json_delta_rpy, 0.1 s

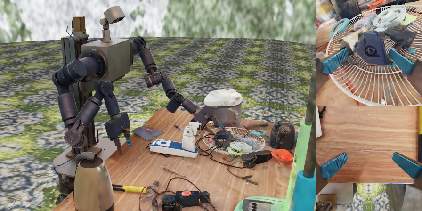R 307 -436 99, 28 -2 -96, 1 -100 2, 92. L 682 24 49, 83 -11 -54, -26 -94 -22, 83. Camera 950 -1740 846, -32 88 -34, 94 34 0

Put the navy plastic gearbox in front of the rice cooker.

{"left": {"position": {"x": 0.0, "y": 0.1, "z": -1.7}}}
